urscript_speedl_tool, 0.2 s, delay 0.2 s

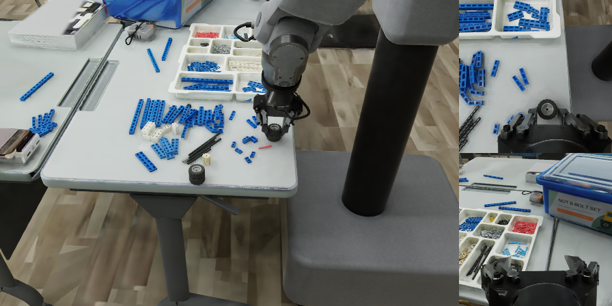R 121 446 1263, -79 60 -14, -17 1 99, 88. L 93 555 726, 2 94 34, 100 0 -7, 30. Camera 568, 0 64 77, 100 0 0

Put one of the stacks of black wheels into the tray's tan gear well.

speedl(in_tool([0.000, 0.000, 0.000, 0.00, 0.00, 0.00]), a=5) # right
rq_move(0) # right
speedl(in_tool([0.019, -0.001, -0.049, 0.00, 0.00, 0.00]), a=5) # left
rq_move(255) # left
